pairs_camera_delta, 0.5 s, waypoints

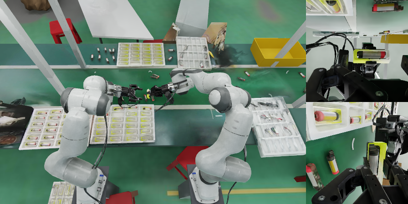R -29 -63 1318, -91 23 33, -40 -48 -78, 27. L -81 -61 1318, 96 12 25, -3 -85 53, 88. Camera 1203, 2 -53 -85

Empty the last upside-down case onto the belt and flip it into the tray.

R: position x=+0 y=+0 z=+0 rotation rx=+0.0 ry=-0.1 rz=+0.0 grip=-27 | L: position x=+29 y=+4 z=+7 rotation rx=+0.0 ry=-0.1 rz=+0.1
